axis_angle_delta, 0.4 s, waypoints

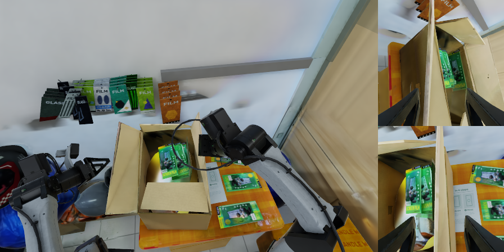R 301 -65 347, 59 24 -77, 14 -97 -20, 54. L 246 303 293, 73 -56 -39, -7 -64 77, 53. Camera -91 -9 873, 68 2 -74, 3 -100 1

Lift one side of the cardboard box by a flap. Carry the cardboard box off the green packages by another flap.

right position: -0.1 -0.3 1.2; rotation: 0.07 -1.00 0.00 2.2
left position: 0.0 0.0 0.7; rotation: -0.10 -1.00 0.00 0.8; gripper: 5.4
